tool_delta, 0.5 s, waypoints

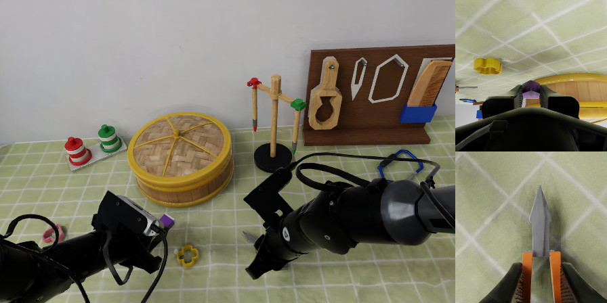R 34 513 281, -29 90 31, 72 0 69, 21. L -159 490 314, 48 59 65, -79 -2 61, 22. Camera 539, -5 70 71, 100 7 0

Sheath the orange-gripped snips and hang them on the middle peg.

R508499494522503455489 L491449492511498510489
